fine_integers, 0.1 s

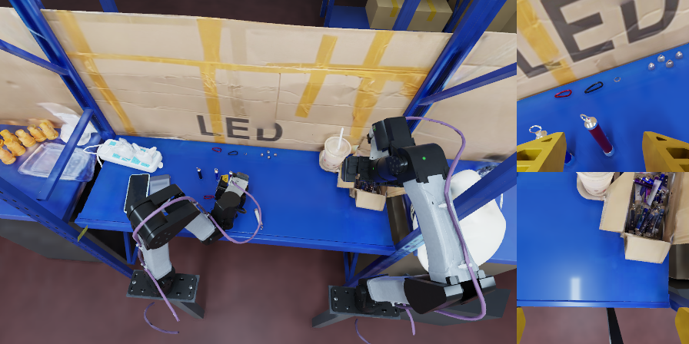R 273 -253 313, 44 1 -90, 0 -100 -1, 93. L 349 126 98, 97 -4 -23, -11 -94 -31, 45. Camera -158 23 967, 53 2 -85, 7 -100 2
27348,-25317,31311,-30495,98,-7113,9294,34939,12635,9769,-22917,4262,-18278,4544

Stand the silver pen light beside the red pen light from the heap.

27334,-25325,31333,-30496,99,-7123,9300,33656,10295,11558,-21414,9446,-17253,4558
